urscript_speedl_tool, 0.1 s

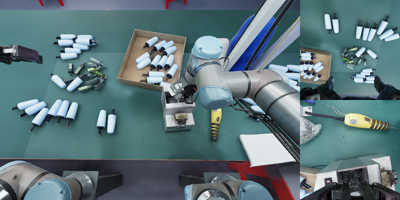R 157 615 303, 0 100 0, -9 0 -100, 18. L -367 344 294, 2 88 48, -100 2 2, 88. Camera 757, -1 90 43, 100 1 0

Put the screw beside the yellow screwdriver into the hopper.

speedl(in_tool([0.039, -0.011, -0.103, -0.01, 0.00, -0.08]), a=5) # right
rq_move(201) # right
speedl(in_tool([0.000, 0.000, 0.000, 0.00, 0.00, 0.00]), a=5) # left
rq_move(0) # left
